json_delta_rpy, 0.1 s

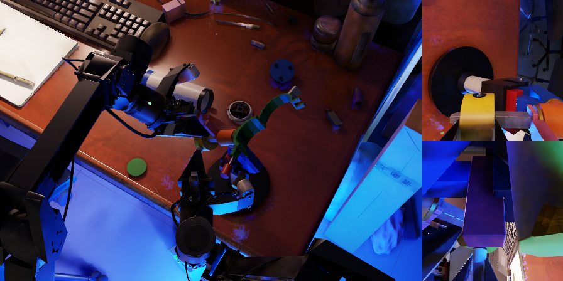R 374 51 133, 100 1 0, 0 0 -100, 10. L 417 50 148, -6 -73 -68, -34 -63 70, 24. Camera 2 -4 879, 48 4 -88, 2 -100 -3

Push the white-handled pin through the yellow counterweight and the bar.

{"right": {"position": {"x": 1.8, "y": -0.6, "z": 0.0}, "rotation": {"roll": -0.4, "pitch": 0.0, "yaw": 0.1}, "grip": 0.00}, "left": {"position": {"x": -0.5, "y": 0.2, "z": -0.1}, "rotation": {"roll": 0.1, "pitch": 0.6, "yaw": 0.1}, "grip": 0.00}}
